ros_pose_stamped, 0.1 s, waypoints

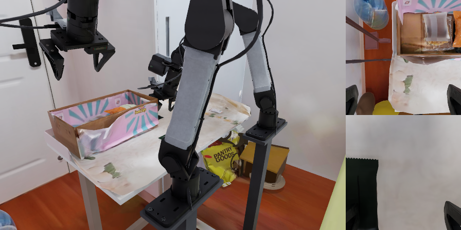R 377 -76 20, 33 9 -94, -4 -99 -11, 93. L 274 306 271, 43 0 -90, 0 -100 0, 98. Camera -276 573 401, 62 -68 -40, -74 -67 -1
right_pose: {position: {x: 0.3772, y: -0.0757, z: 0.0202}, orientation: {x: -0.984, y: 0.031, z: -0.168, w: 0.050}}
right_gripper: {position: 0.0927}
left_pose: {position: {x: 0.2738, y: 0.3057, z: 0.2711}, orientation: {x: 0.975, y: 0.000, z: 0.223, w: 0.002}}
left_gripper: {position: 0.0980}

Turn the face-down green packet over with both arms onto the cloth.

right_pose: {position: {x: 0.3792, y: -0.1077, z: 0.0252}, orientation: {x: -0.985, y: 0.033, z: -0.164, w: 0.035}}
right_gripper: {position: 0.0796}
left_pose: {position: {x: 0.2740, y: 0.3052, z: 0.2705}, orientation: {x: 0.975, y: 0.000, z: 0.222, w: 0.000}}
left_gripper: {position: 0.0982}
